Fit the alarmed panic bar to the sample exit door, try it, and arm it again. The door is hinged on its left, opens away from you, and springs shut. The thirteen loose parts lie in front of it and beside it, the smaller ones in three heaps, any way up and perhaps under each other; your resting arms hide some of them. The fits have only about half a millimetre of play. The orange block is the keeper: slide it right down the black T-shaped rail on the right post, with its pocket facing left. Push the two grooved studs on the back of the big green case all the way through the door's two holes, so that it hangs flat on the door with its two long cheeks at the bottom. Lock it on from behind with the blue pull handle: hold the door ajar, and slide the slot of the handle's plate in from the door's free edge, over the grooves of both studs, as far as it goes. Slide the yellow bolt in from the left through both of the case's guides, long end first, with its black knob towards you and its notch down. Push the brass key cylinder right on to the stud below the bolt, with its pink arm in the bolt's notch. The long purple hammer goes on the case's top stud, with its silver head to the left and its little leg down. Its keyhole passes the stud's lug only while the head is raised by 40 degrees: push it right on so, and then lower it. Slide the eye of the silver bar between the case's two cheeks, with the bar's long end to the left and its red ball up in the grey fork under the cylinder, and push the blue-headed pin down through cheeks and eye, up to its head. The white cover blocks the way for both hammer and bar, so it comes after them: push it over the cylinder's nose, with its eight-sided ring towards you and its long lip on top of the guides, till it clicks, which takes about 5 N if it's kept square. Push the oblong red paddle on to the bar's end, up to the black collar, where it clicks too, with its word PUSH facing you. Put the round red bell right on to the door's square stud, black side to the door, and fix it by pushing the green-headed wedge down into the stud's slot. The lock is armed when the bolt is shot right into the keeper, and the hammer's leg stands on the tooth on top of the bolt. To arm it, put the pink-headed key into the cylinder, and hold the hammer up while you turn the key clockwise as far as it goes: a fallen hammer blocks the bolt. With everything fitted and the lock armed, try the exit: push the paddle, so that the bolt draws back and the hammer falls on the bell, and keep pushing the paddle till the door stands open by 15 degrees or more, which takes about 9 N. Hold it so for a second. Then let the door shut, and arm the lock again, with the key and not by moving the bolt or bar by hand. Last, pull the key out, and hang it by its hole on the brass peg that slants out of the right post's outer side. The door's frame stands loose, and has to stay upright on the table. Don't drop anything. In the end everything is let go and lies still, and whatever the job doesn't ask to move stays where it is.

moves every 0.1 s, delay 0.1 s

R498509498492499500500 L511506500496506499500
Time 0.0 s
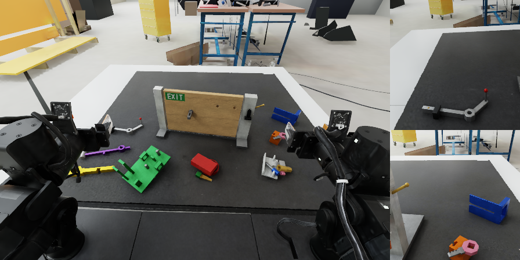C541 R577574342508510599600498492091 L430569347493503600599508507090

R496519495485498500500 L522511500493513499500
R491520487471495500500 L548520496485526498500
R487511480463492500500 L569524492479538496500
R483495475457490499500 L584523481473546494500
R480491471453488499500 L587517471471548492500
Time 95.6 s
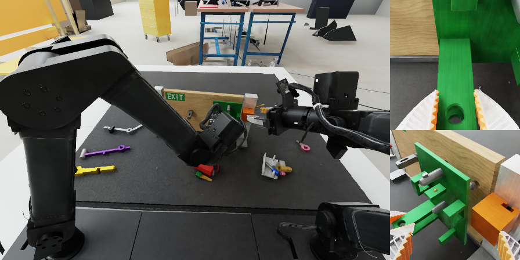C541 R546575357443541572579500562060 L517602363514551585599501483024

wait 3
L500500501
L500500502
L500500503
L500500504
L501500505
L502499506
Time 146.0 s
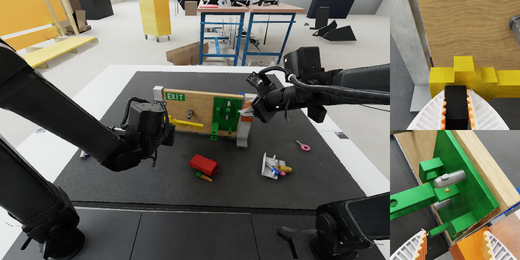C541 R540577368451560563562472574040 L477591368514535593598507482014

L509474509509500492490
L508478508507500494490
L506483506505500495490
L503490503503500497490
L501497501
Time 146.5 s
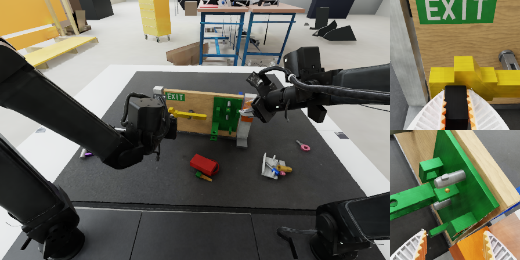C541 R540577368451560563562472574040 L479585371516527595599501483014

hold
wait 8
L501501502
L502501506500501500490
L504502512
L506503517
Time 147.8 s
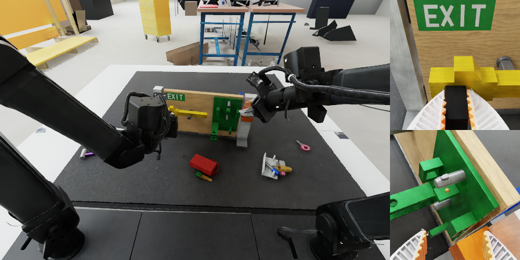C541 R540577368451560563562472574040 L480584371516526595599501483014

L506503521
L506502523501503498490
L506502522501503498490
L507502520501503499490
L508500515501503499490
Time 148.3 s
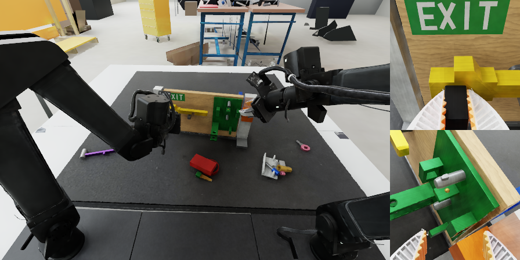C541 R540577368451560563562472574040 L481587379514527595599502485014

L509500510501503499490
L508499505500503498490
L508499503500503498490
L508499501500503498490
L508500500500503499490
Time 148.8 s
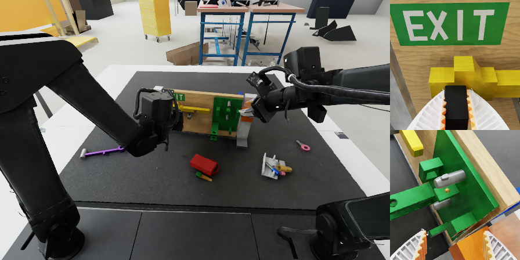C541 R540577368451560563562472574040 L483587382514526595599502485014

L506502500
L506501500
L506501500500503499490
L506500500500503499490
L506500500500503499490
L506500500500503499490
L505500500
L504500500
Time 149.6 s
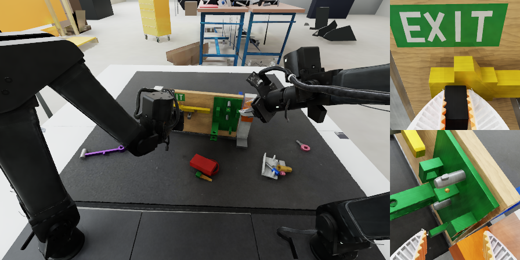C541 R540577368451560563562472574040 L483587382514526595599502485014

L503499500
L502499500
hold
hold
hold
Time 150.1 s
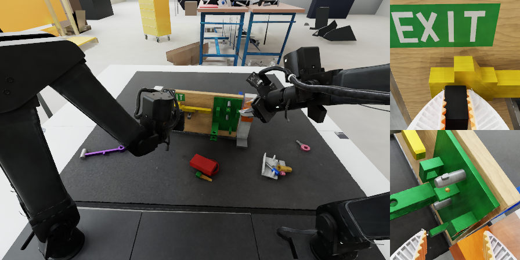C541 R540577368451560563562472574040 L484587382516526595598501483014

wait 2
L500502499
L500503499498499500490
L501503499
L502503499497499500490
L502503499497499500490
L502505498497499500490
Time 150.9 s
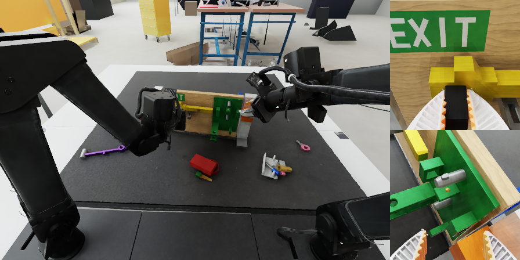C541 R540577368451560563562472574040 L486586383518525595598501482014

L501506497496499501490
L501507497496498501490
L500507498496498501490
L499507498497497501490
L497508499497497501490
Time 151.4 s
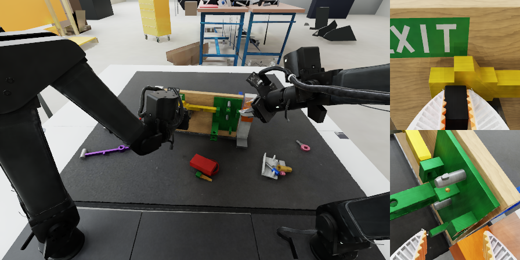C541 R540577368451560563562472574040 L489585382519525595598500480014

L498508498497497501490
L498507498497498501490
L498507498497498501490
L498507498497498501490
L498506498497498501490
L498507498497498501490
L498507499497498501490
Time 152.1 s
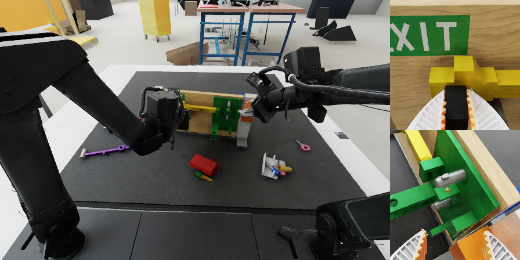C541 R540577368451560563562472574040 L489586382519525595598500481014

L498506499497498501490
L498506499497499501490
L498505499
L498503499
L498501500
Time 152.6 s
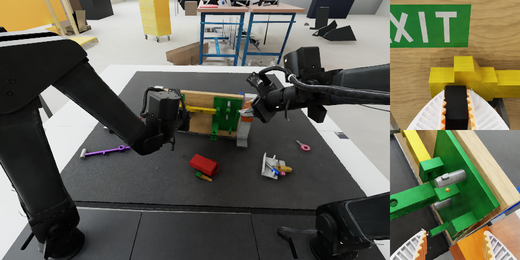C541 R540577368451560563562472574040 L489587382518528594598500482014

L498499500
L498498501
L498498501
L498498501
L498498501
L499498500
L500498500
L500498500
L499498500
hold
hold
L501498499
L500498499
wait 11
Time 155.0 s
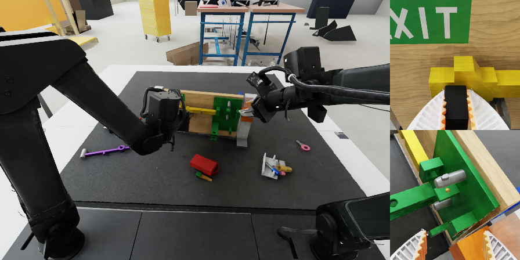C541 R540577368451560563562472574040 L488588381518529594598500482014

hold
L500500501
L500500502
L500500502
L500500503
L500500503
L500499504
L500499504
L500499504
L500500504
L500500504
L500499503
L501499503
L501499502
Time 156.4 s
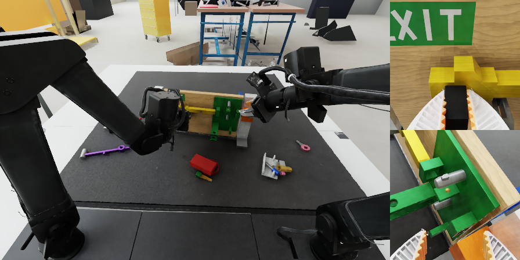C541 R540577368451560563562472574040 L488587382517528594598500482014

L502499502
L501500502
hold
L500502500
L500503500
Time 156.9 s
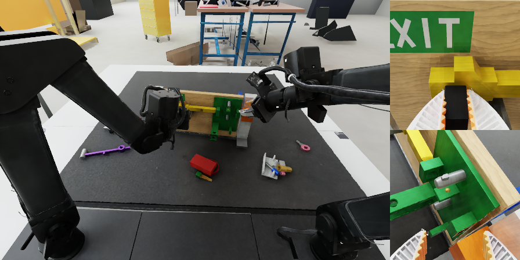C541 R540577368451560563562472574040 L488586382518527595598499482014

L500503500
L500503500
L500503499
L500504499
L500504499
L500503499
L500503499
L500503499
L500502500
L500502500
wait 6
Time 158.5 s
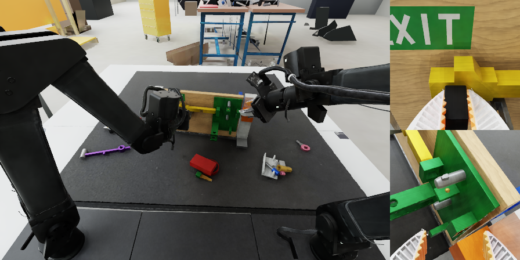C541 R540577368451560563562472574040 L488587382517528594598500482014

hold
L501500499
L502500498
L504500498
L504500498
L505500499
L506499498
L508498498
L508499497500500500490
L508499497
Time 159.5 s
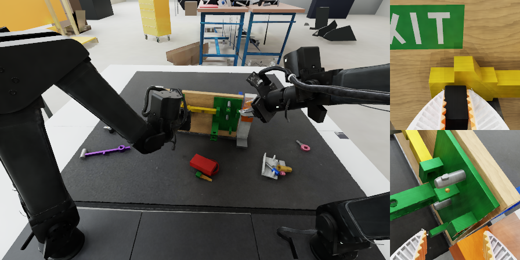C541 R540577368451560563562472574040 L490587382518528594598500481014

L507499497500501499490
L505499497
L504499497
L504499497
L504499497
L504499497
L504499497
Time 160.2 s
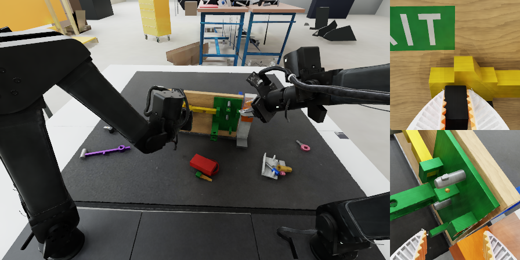C541 R540577368451560563562472574040 L491587382518529594598500481014

L504499497
L503499498
L503499498
L503499499
L503499499
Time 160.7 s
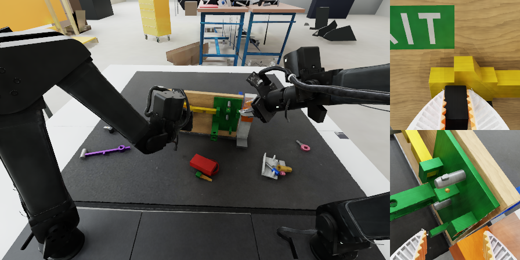C541 R540577368451560563562472574040 L491587382517528594598500482014

L503499499
L502499499
L502499499
L502499499
L502499499
L502499499
L502499499
L502500499500500500509
L502502498499499500500
L505502497499498500500
L505503498499496501500
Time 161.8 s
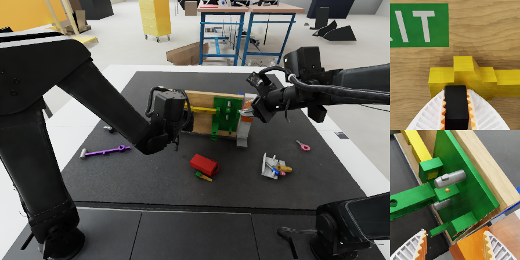C541 R540577368451560563562472574040 L492587381518529594598499481014

L506503500499495502500
L509503500499496502500
L510503500499496502500
L509503500499496502500
L510503500499496502500
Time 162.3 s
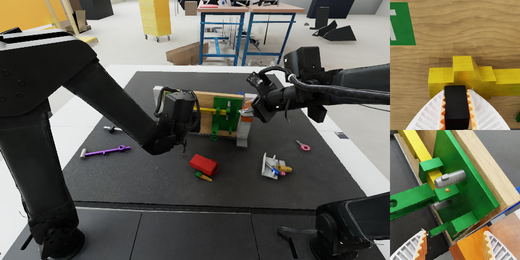C541 R540577368451560563562472574040 L498587379518529594598499482015

L512503500500497502500
L514503500500497502500
L512502500500497502500
L508502500500497502500
L507502500500497502500
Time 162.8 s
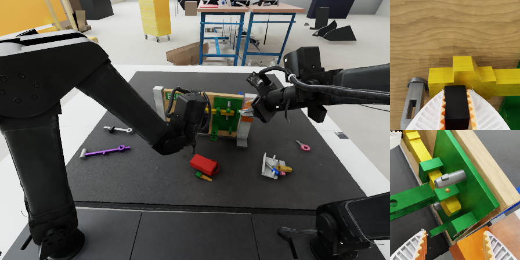C541 R540577368451560563562472574040 L505587378518529594598499481015

L505502500500497501500
L506502500
L506501500
L509501500500499501500
L510501499
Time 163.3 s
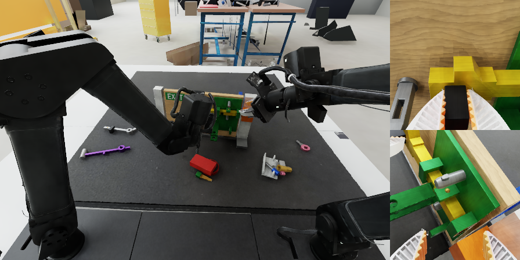C541 R540577368451560563562472574040 L506587378516529594599499484014

L512500499
L510500499
L508501499
L507500499
L506500499
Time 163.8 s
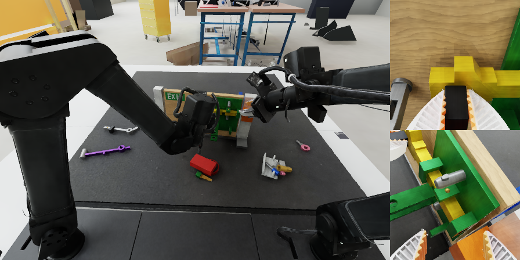C541 R540577368451560563562472574040 L508587378516529594599499484014

L506500499
L505500499
L503501500
L500501500
hold
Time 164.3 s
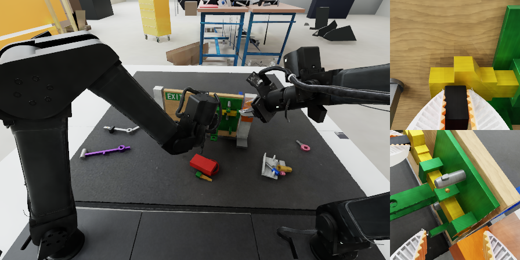C541 R540577368451560563562472574040 L510587378517529594598499482014

hold
L500501500
L501501499
L505501498
L509500497500501500500
L510499497
L510499497
L508499498
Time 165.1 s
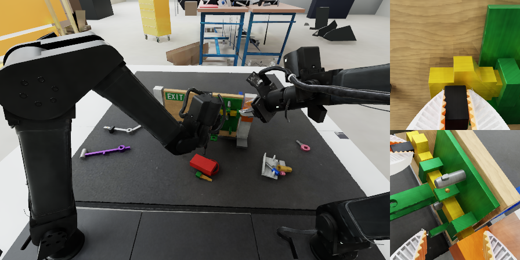C541 R540577368451560563562472574040 L513587377518529594598499481014

L506498498
L505498499
L505498499
L505498499
L505498499
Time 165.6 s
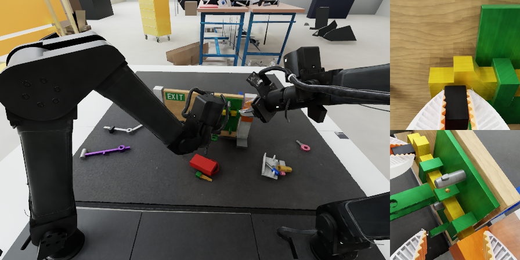C541 R540577368451560563562472574040 L513587377517529594598500482014

L505498499
L505499499
L505498499
L505499499
L505498499500503498500
L504498499500503498500
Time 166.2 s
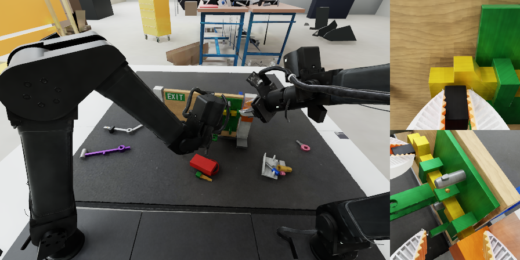C541 R540577368451560563562472574040 L513587377516529594599500483014

L504499499500503498500
L504499499500503498500
L504498499500503498500
L502500499500501499515
L500501499500500500515
L498501500500499500509
L494502502
L494502502
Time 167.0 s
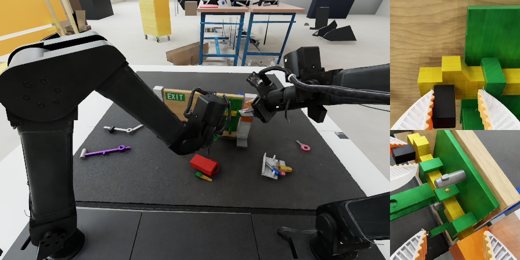C541 R540577368451560563562472574040 L515587377518529594598499481029

L494502502
L494502502
L494502502
L494502502
L494502502
L494502502
L494502502
L494502502
L495502502
L495502502
L495502502
L495502502
L495502501
L495502501
L495502501
L496502501
L496502501
L496502501
L496502501
L497502501
L497502500
L498502500
L498502500
L498502500
L498502499
L498502499
L498502499
L498502500
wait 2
R503506493499497496524 L497501495
R506511486498494493524 L494500491499498502500
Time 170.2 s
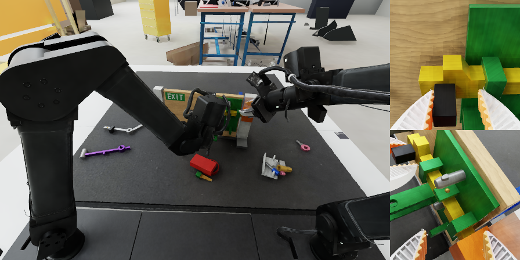C541 R540577368451560563562472574045 L514587376518529594598499481029

R518521470497490487513 L491498480498499503500
R527530456495487483500 L491493471498499503500
R536541446494485478500 L487490462494504506500
R537549442492483475500 L483489461491507508500
R541555443489480469500 L465488462484513512500
